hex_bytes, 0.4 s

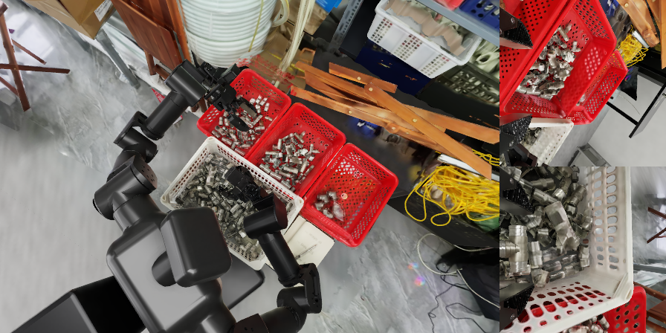R -85 1191 200, -52 74 42, 63 0 78, 58. L 9 1079 384, 72 45 -52, -30 -47 -83, 49. Camera 1254, 0 98 20, 100 0 0

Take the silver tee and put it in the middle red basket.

80B8077F87FA8087F1CB096C99888F5F19535DF655
